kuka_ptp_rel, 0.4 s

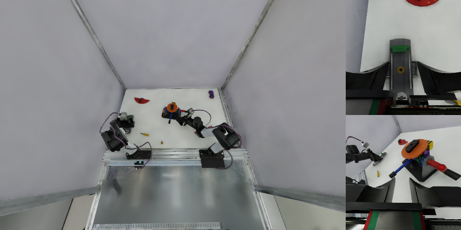R joints 34 89 20 61 -15 24, 287 -40 122, 65 75 -13, 64 -63 -44, 42. L joints 39 89 24 26 34 24, 308 447 32, 86 -3 -51, -3 -100 1, 85. Camera -146 2 970, 49 1 -87, -1 -100 -2

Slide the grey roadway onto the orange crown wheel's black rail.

R: GRIP(41.3)
L: PTP_REL {A1 -1.22, A2 3.22, A3 1.11, A4 2.98, A5 -0.96, A6 -1.24}
L: GRIP(86.3)
